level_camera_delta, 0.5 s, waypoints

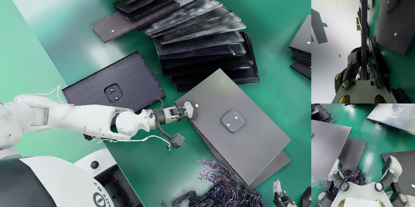R 438 727 -74, 50 56 66, 80 -1 -60, 120. L 138 764 204, 97 9 23, -8 99 -8, 3. Camera 908, 0 96 29, 100 0 0

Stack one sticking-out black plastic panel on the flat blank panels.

L545530480497511505497
